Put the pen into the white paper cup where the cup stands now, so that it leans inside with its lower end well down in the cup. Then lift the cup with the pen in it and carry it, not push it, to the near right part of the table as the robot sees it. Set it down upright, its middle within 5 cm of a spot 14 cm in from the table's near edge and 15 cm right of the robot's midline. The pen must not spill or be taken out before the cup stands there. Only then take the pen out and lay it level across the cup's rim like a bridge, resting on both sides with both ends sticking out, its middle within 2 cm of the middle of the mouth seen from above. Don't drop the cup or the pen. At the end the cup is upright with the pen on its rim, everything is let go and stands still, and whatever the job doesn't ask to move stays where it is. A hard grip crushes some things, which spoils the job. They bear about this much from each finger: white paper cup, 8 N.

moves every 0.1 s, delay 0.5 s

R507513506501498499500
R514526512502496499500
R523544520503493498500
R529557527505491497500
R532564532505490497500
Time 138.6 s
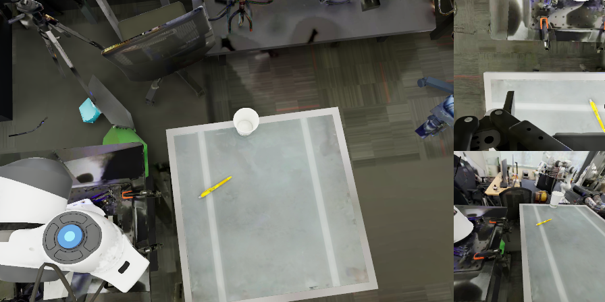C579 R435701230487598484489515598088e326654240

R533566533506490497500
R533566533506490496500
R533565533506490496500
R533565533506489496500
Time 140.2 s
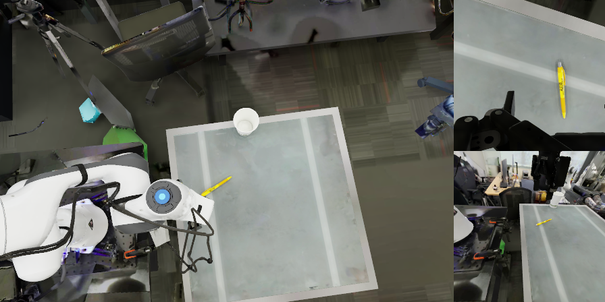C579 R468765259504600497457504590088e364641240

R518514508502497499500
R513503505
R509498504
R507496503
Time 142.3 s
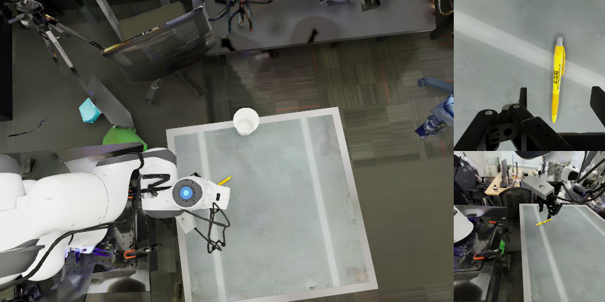C579 R479794269508600505446500584061e398644251

R497516498
R498513499
R499512500
R500512501
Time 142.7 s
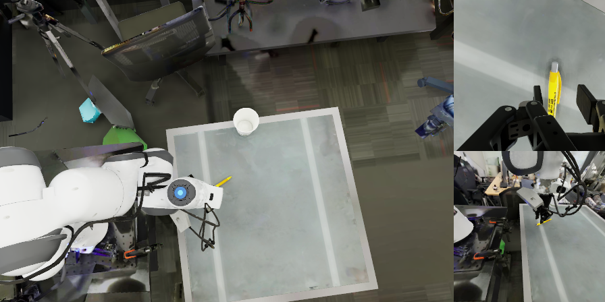C579 R474804270508600505446500584040e406648254

R500512502
R501511502
R501509502
R501506502
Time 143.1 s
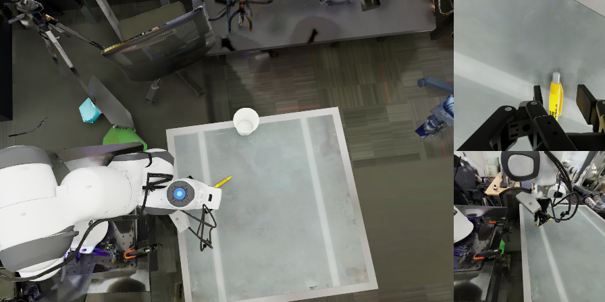C579 R473808269508600504445500584040e409649255

R501504502
R501502502
R501502502
R501502502
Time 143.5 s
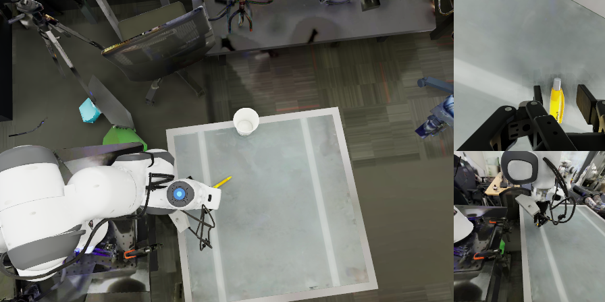C579 R473810269508600504445501584040e411651255

R501502501
hold
hold
hold
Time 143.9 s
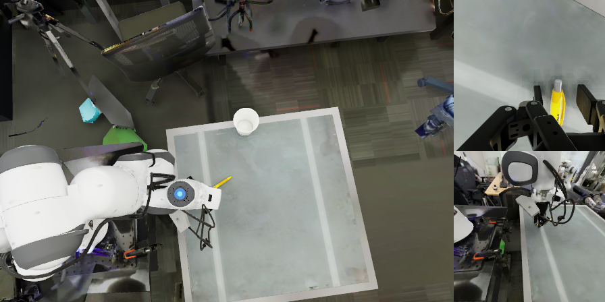C579 R473811269508600504445501584040e412651255

hold
R499500500500500500460
R499499500500500500460
R499499500500500500463
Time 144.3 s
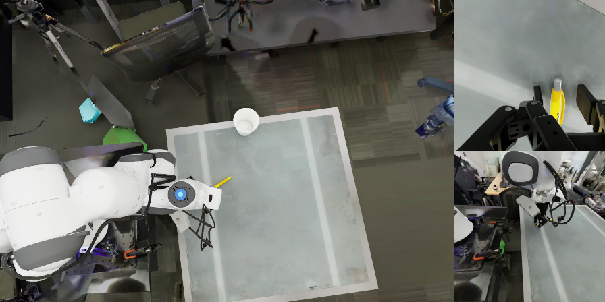C579 R473811269507600505445500584040e413652255

R499500499500501500473
R497497499500501500483
R497497499500501500486
R497497500500500500486
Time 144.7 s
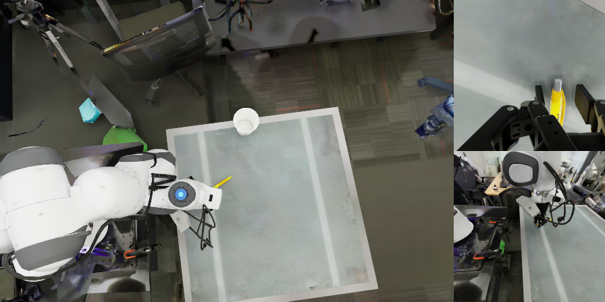C579 R473812269507600505445500584033e413652255

R497497500499500500486
R497497500
R497497500
R497497500
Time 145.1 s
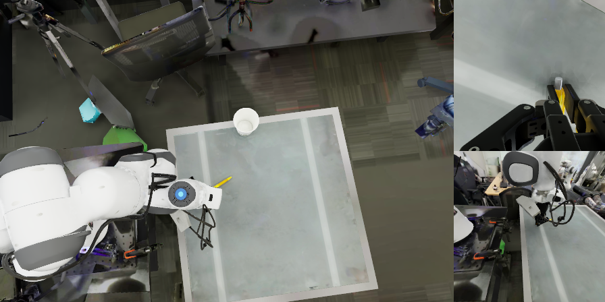C579 R473811270508600505446500584014e413652255

R497497500
R501482503500504503490
R505468507501508505490
R512453515502514510490
R519443521503518513490
R523445523503521514490
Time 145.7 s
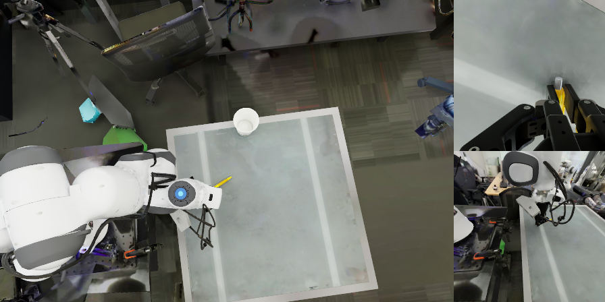C579 R473811270508600505445500584014e413651255

R524452522503522515490
R524462520502522516490
R524470520501522517490
R525475521501523517490
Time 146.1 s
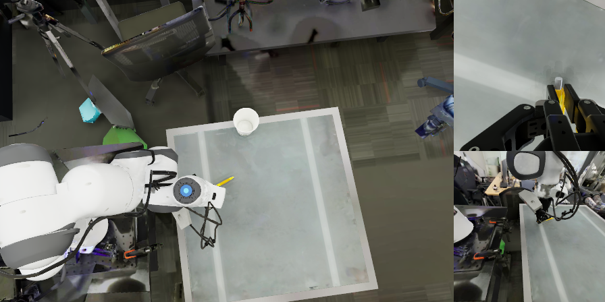C579 R475805272503600505453497588014e408649255

R527478523502523518490
R529480524502524518490
R530481524502524519490
R532481524502524519490
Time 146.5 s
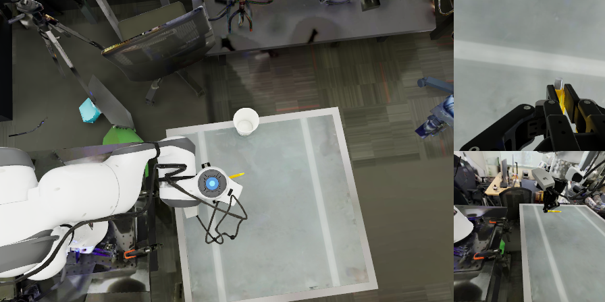C579 R482790279491599510474488596014e402646253

R532481524503524519490
R533481524503524518490
R532480523503524518490
R532480523503524519490
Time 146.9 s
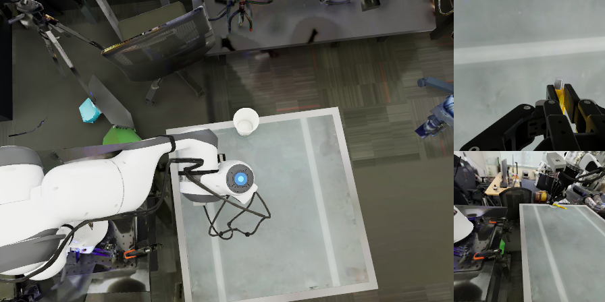C579 R488781285479597516498484599014e406648254

R532479524503524519490
R533479524503523519490
R533479524503523519490
R533479524503523519490
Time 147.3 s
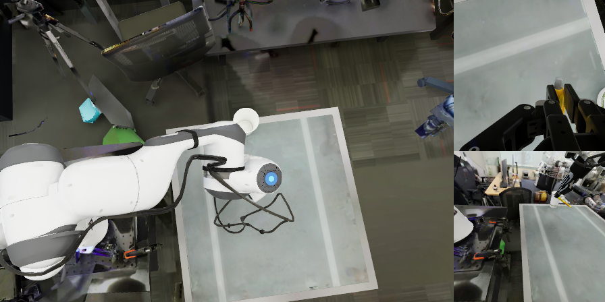C579 R495773293469592525523482596014e413652256

R532479523503523519490
R532479523503523519490
R532479522503523519490
R528483519503519516490
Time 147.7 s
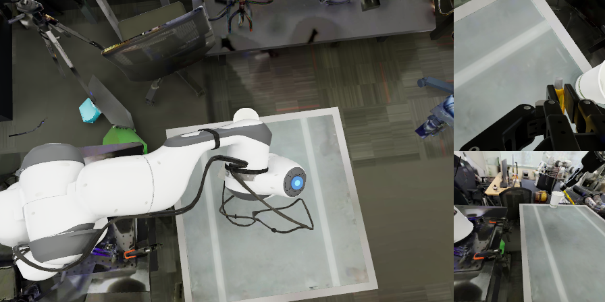C579 R503765300462585536548485587014e420657257

R524486515502516514490
R516493509502510511490
R510498505501506508490
R506501502501503506490
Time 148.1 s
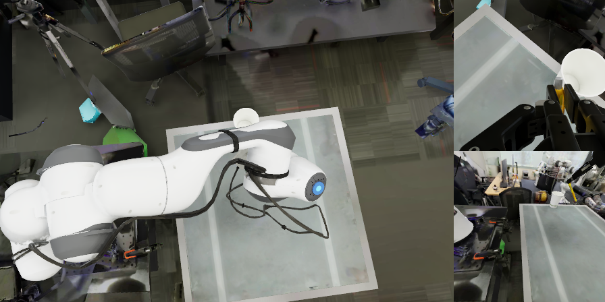C579 R511757307459578547568491573014e426662257

R504502501501502505490
R503501500502502504490
R503501500502502504490
R503501499502501503490
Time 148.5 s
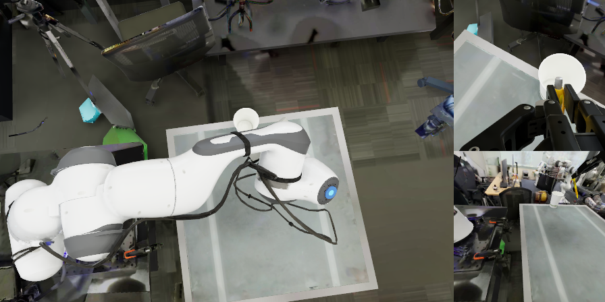C579 R516752311459573554579497562014e430666257

R503502499
R502501500
hold
R500499502
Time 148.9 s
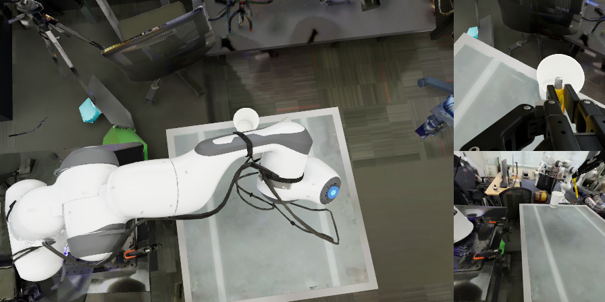C579 R517752312459573555579499561014e432667257

R499499501
hold
hold
hold
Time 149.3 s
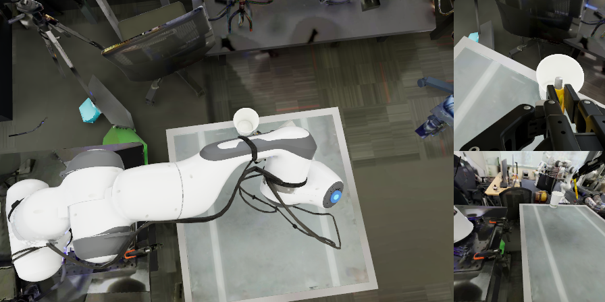C579 R518753311457571557580500560014e433669257

hold
hold
hold
R493498513503500503490
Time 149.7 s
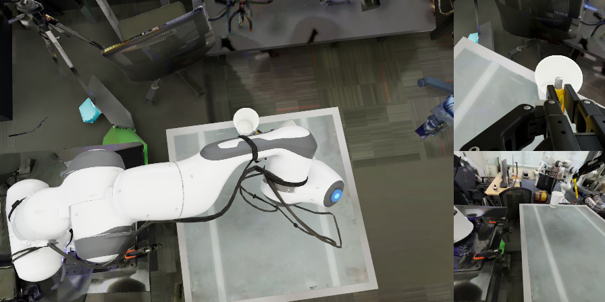C579 R518753312457571557580500560014e434669257

R487496526506500506490
R482495539509500508490
R480497545511500509490
R480498546511500509490
R480500545512501510490
R480501544512501510490
R481502542512501510490
R486517530510501509490
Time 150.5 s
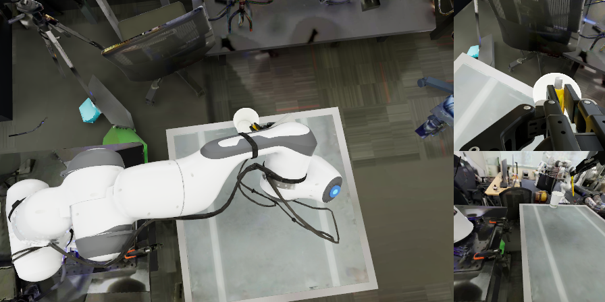C579 R514751319454565561580500560014e434670257

R492532518509501508490
R496538509507501506490
R501544502507500504490
R504544499507500503490
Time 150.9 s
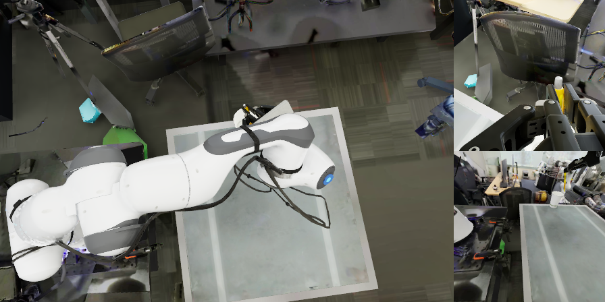C579 R508749335448550569580500561014e436673259

R507541498506500501490
R508528499505500500490
R508524501504500499490
R508520502504500499490
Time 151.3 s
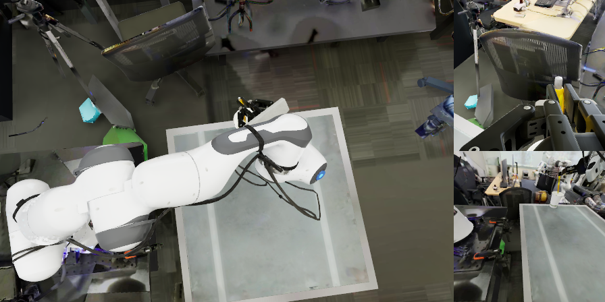C579 R505757339445543572580502560014e439677260

R507519502503500498490
R507518502503500498490
R506517502503500498490
R507515502503501498490
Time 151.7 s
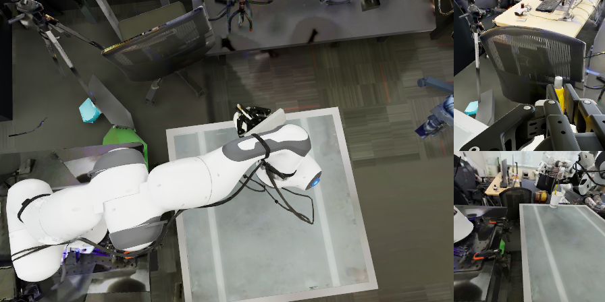C579 R505769338443538573580503560014e443684260

R507514502502501498490
R507514502502501498490
R507514502502501498490
R507513503502501497490
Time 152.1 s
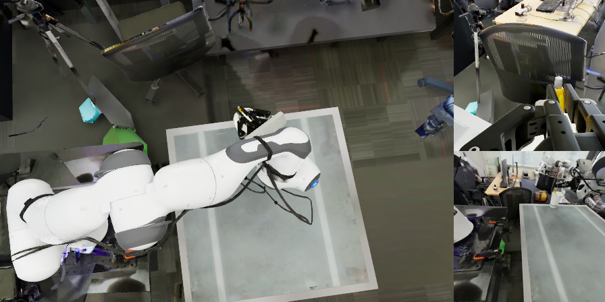C579 R505773338443537573579503561014e445688260

R507510503502501497490
R507508503502501497490
R507506503502501497490
R507505503501501497490
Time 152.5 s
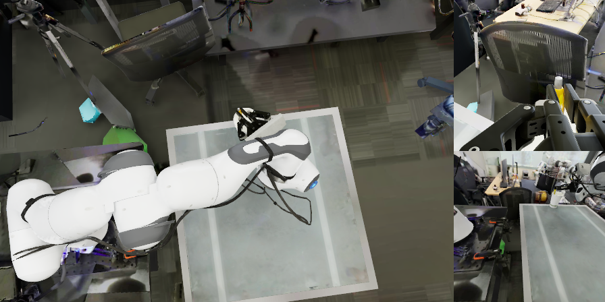C579 R505776338442536573579503561014e446690260

R507505502501501497490
R507505502501501497490
R506505502
R504504501
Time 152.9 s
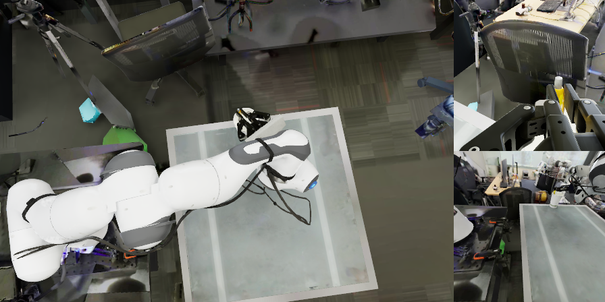C579 R505778338442536573579503561014e446691260

R502503501
hold
hold
hold
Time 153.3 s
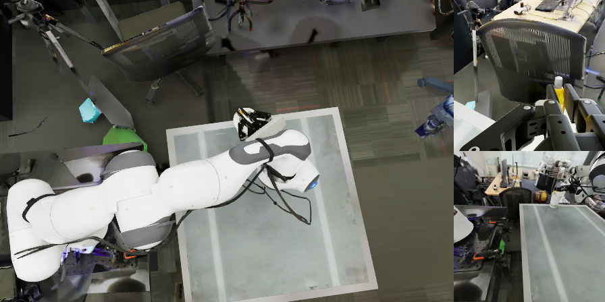C579 R506778338443536574580502561014e446691260

hold
hold
hold
R499500500500500500514
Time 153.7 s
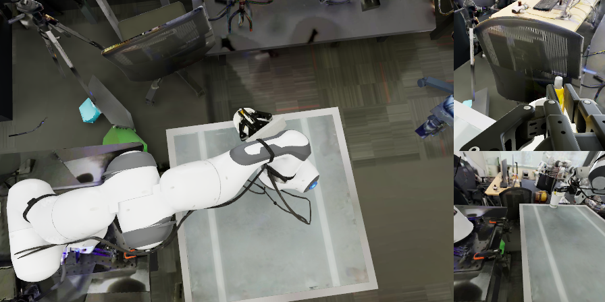C579 R507779338444536574580500560014e447692260

R499500499500500500508
R499500499500500500508
hold
hold
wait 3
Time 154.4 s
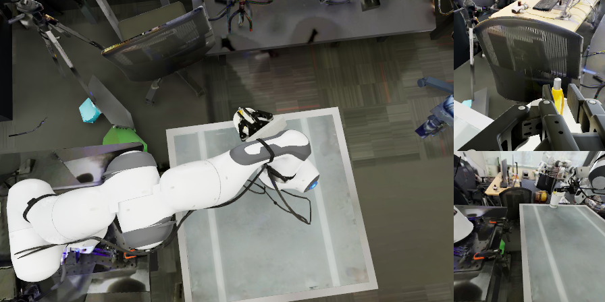C579 R507779339444536574580500560022e447692260

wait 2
R508497488500500500540
R516494477500500500540
R524494466498500499540
R528495458496499498540
R526498459495497498540
R518515469495496499536
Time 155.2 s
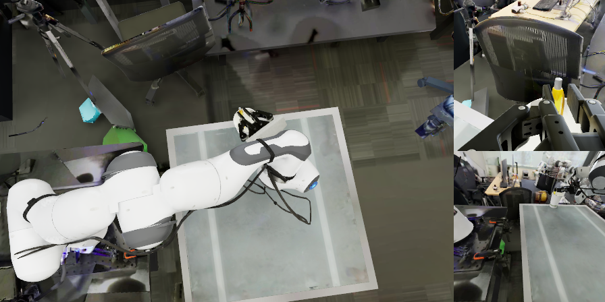C579 R507779338444536575580500560025e447692259

R512531479495496500527
R506538487496496501518
R501542494497496501508
R500540497497496501500
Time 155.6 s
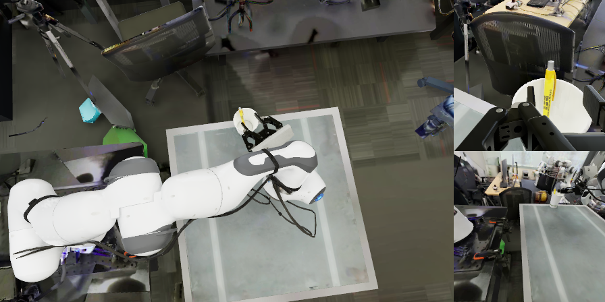C579 R514778330447538576582498557057e448693256

R500535498498496500500
R501530499498496499500
R502525499497497499500
R502518499497497499500
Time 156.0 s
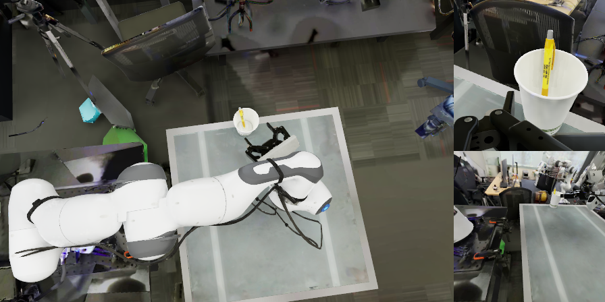C579 R518785323448541575582499557088e450699254

R500514502497497499500
R499511504497497499500
R497510506497497498500
R496511507497497498500
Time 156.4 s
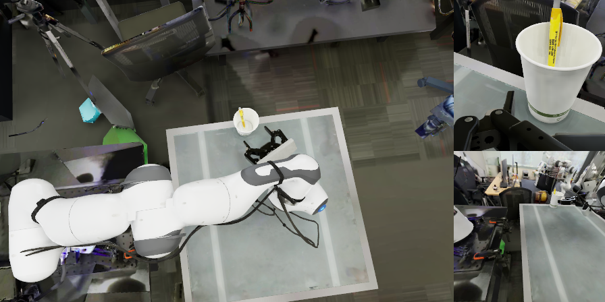C579 R518794323447540575581500558088e452706254

R495511507497497498500
R494511507497498499500
R495510504498498499500
R495508502
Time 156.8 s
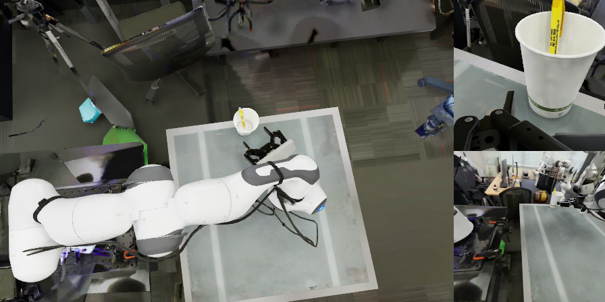C579 R517796323446540575581500558088e452708254

R496507500
R497506499
R497505499
R497505499
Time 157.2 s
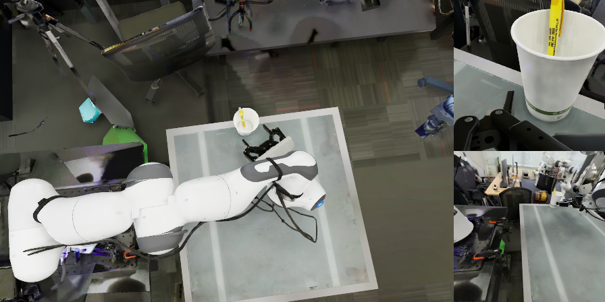C579 R517797325446541574581500559088e452708256

R497504499
R497503500
R498502500
hold
hold
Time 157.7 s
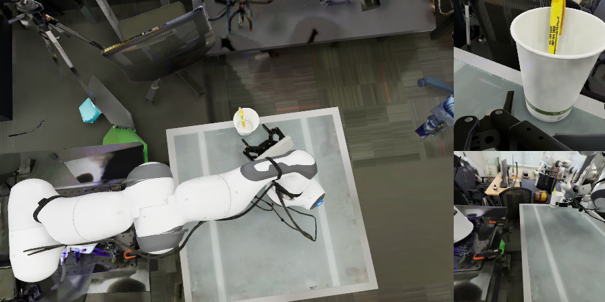C579 R516798326446541574581500559088e452709256

hold
hold
R494500508
R489501516
